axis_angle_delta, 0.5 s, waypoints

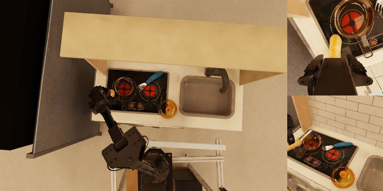R 243 214 61, 0 1 -100, -40 -91 -1, 52. Camera 196 49 914, 8 1 -100, 7 -100 -1

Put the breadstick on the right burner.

position: -0.2 0.6 -0.6; rotation: -0.23 0.22 -0.95 2.8; gripper: 5.4
